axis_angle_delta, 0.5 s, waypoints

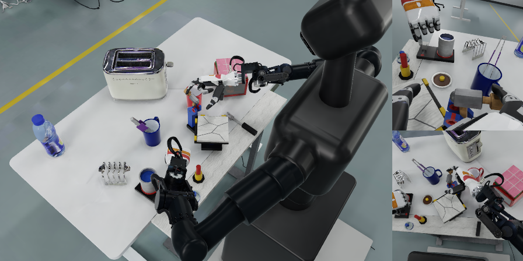R 439 -11 193, 3 94 -34, 98 3 17, 88, tips -15 79 203, -18 189 212, -23 117 143, -43 121 142, -62 127 142. L 321 219 115, 0 0 -100, 51 -86 0, 32, tips 1 119 183, 6 177 185, 14 135 130, 34 139 128, 53 146 128. Camera -84 644 1135, 37 -46 -81, -78 -63 0

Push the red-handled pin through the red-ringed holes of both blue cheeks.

right position: 0.5 -0.1 0.0; rotation: 0.43 0.81 0.40 0.7; gripper: 9.0; thumb: 0.0 0.1 0.0; index: 0.0 0.0 0.0
left position: -0.6 -1.1 0.1; rotation: -0.90 0.30 0.33 0.6; gripper: 3.8; thumb: 0.0 0.0 0.0; index: 0.0 0.0 0.0; little: 0.0 0.0 0.0
